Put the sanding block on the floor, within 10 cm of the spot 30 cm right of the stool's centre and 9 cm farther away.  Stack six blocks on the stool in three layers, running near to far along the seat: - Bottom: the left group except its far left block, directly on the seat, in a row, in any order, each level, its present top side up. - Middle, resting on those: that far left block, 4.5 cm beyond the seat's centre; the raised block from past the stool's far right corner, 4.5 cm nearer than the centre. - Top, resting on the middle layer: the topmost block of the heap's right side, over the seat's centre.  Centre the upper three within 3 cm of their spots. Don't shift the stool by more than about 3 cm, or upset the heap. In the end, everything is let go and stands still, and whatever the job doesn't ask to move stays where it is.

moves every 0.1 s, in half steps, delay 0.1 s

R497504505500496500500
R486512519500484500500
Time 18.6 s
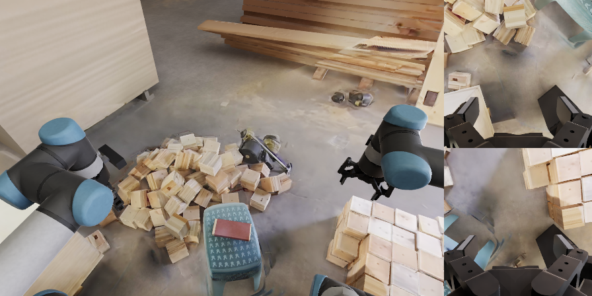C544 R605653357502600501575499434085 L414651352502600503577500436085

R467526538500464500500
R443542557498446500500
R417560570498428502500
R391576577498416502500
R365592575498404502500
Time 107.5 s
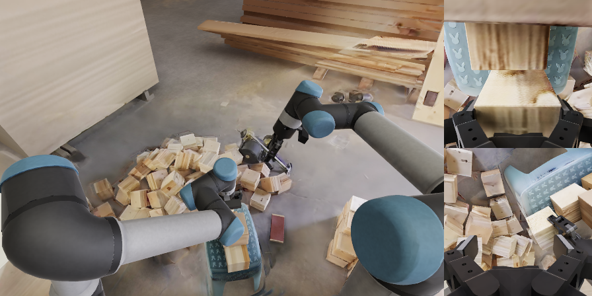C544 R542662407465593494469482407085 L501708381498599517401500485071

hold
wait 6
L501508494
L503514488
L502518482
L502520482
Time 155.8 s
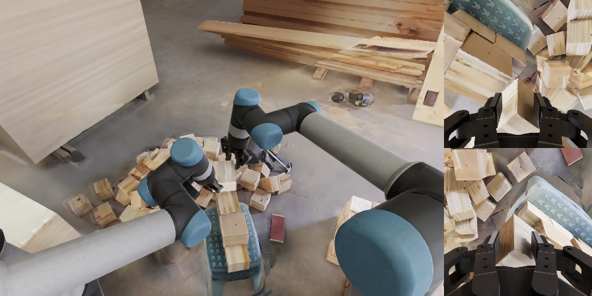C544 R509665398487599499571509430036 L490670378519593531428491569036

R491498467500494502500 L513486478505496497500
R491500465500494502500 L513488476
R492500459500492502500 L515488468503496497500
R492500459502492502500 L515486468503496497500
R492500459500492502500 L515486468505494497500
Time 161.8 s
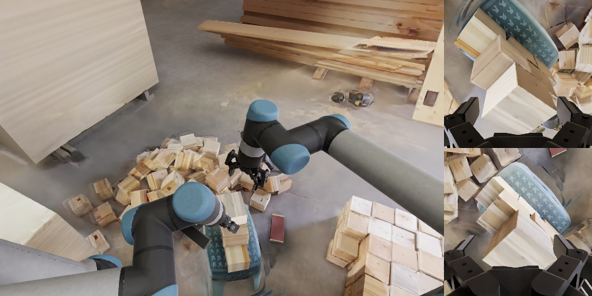C544 R516656371487599499579510440085 L496661342516591537421489560085

R503492505 L493496494
R503494505 L495498495
R503494505 L497498495
R503494505 L497498495
R503494505 L495498497
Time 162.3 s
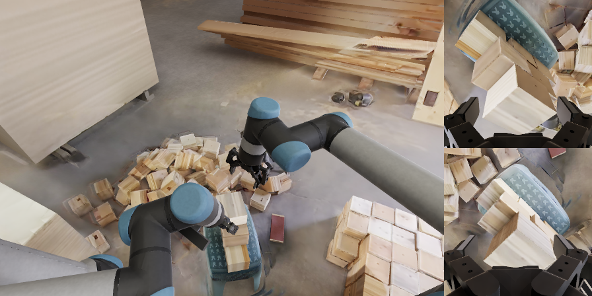C544 R516655372487599500579510440085 L496660341516591537421489560085

R503494505 L495498495
R503494505 L497498497
R503496503 L497498495
R503496505 L495498497
R503496505 L495498497
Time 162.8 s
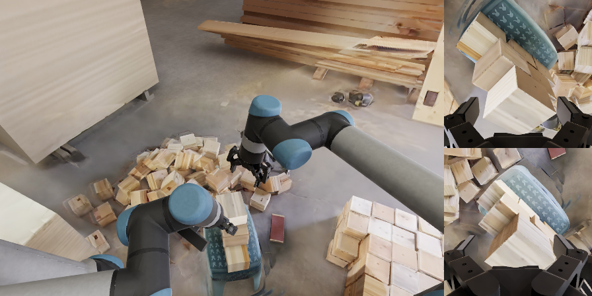C544 R517654372487599500579510440085 L495660340516591537421489560085

R503496505 L497498497
R503496503 L497500497
R503496503 L497498495
R502496502 L497498497
hold
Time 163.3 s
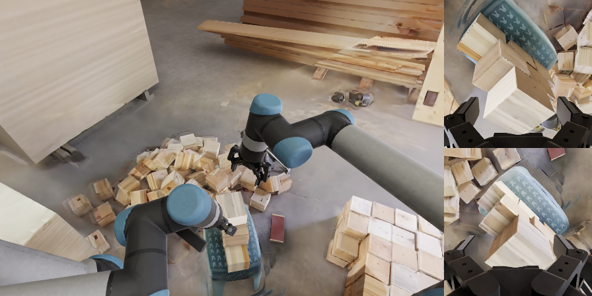C544 R518653373487599500579510440085 L494659340516591537421489560085

hold
hold
hold
hold
hold
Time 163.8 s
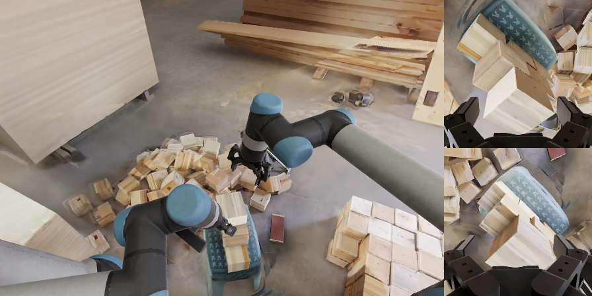C544 R518653373487599500579511440085 L494659339516591537421489560085

hold
hold
hold
hold
hold
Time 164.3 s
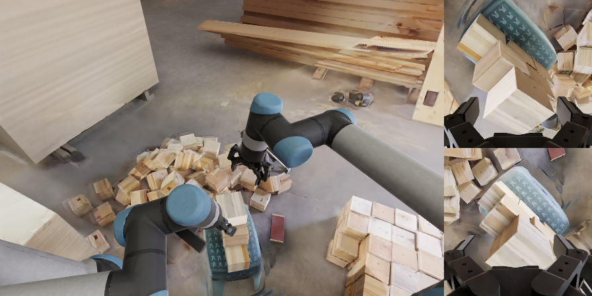C544 R518653373487599500579511440085 L494659339516591537421489560085

hold
hold
hold
hold
hold
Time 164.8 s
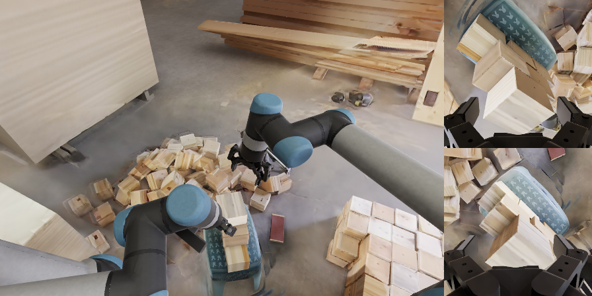C544 R518653373487599500579511440085 L494659339516591537421489560085

done
